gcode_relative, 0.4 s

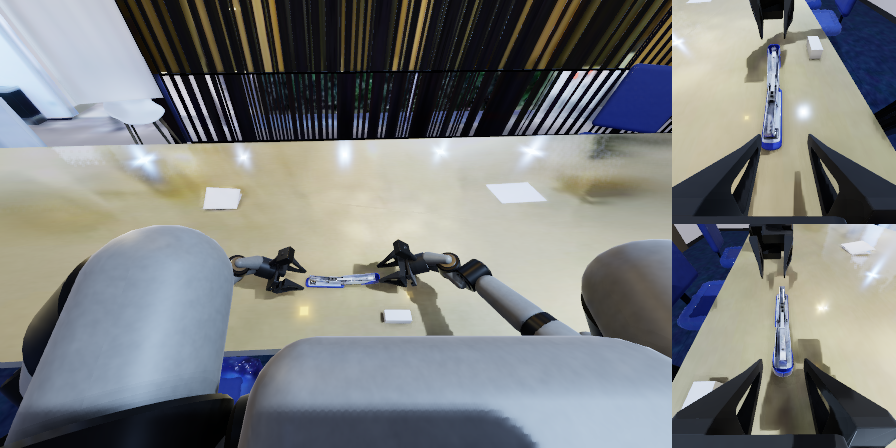R 438 -80 67, 3 88 -48, 100 -3 1, 49. L 419 166 61, -1 -84 -55, -100 3 -2, 54. Base. Camera 65 60 672, 69 0 -72, 0 -100 0

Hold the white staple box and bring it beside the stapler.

T1 G91 G1 X-20.1 Y-14.3 Z11.3 A0.0 B0.5 C0.4 S49.6
T2 G91 G1 X-46.9 Y-28.2 Z6.6 A2.1 B1.3 C0.8 S55.0
M100 (base) 0.1 0.1 0.1
